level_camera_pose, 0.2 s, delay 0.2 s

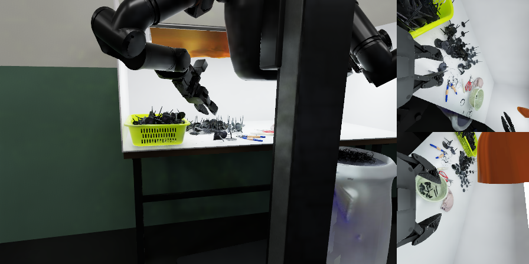R 575 20 1247, -53 57 63, 77 0 64, 92. L 56 129 1100, 46 61 64, 81 0 -58, 34. Camera 245, 0 19 98, 100 0 0
R644505562447557563577500564092 L514532525546561564581500442034

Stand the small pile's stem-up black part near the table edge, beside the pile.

L516535527547561563580500440035
